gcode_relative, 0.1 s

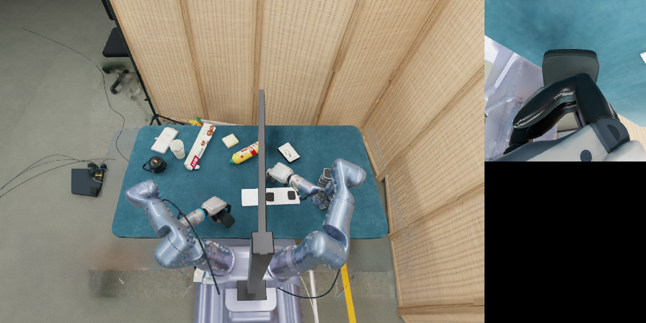R 416 -132 133, -13 10 -99, 61 80 0, 70, tips -27 87 121, -39 145 132, -35 80 77, -48 80 63, -63 77 56. L 239 133 80, -37 -45 -81, 77 -63 0, 46, tips 14 96 111, 33 137 133, 34 76 83, 44 79 65, 61 78 58. Camera -173 17 1266, 52 3 -85, 4 -100 -1

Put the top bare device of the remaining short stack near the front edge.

T1 G91 G1 X9.6 Y4.0 Z-5.4 A-0.6 B-0.3 C1.8 S76.6
T2 G91 G1 X0.0 Y0.0 Z0.0 A0.0 B0.0 C0.0 S29.1
